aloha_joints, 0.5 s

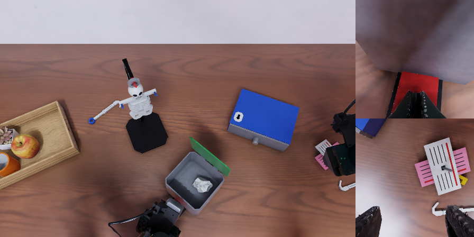R joints -29 91 70 -56 -8 -44, 295 -395 130, 27 2 -96, 24 -97 4, 59. L joints -68 87 9 38 -27 -22, 185 21 26, 69 -43 -58, -53 -85 0, 0. Camera 74 -4 803, 44 1 -90, 0 -100 -1
[-1.181, 1.523, 0.155, 0.669, -0.466, -0.390, 0.00, -0.513, 1.587, 1.223, -0.986, -0.147, -0.761, 0.62]

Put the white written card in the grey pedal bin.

[-1.181, 1.523, 0.155, 0.669, -0.466, -0.390, 0.00, -0.548, 1.967, 1.594, -1.087, -0.223, -1.094, 0.62]
